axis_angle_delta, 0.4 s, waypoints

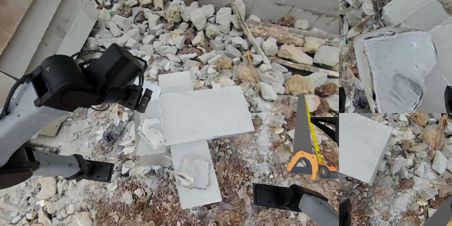R 244 -368 419, 51 39 -76, 61 -79 1, 98. L 267 167 386, 45 -8 -89, -33 -94 -8, 97. Camera 61 -2 822, 32 11 -94, 13 -99 -7

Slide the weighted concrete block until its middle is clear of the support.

right rotation: -0.19 -0.98 0.02 0.1; gripper: 9.8
left position: -3.7 3.4 2.9; rotation: -0.52 0.01 -0.85 10.1; gripper: 9.8
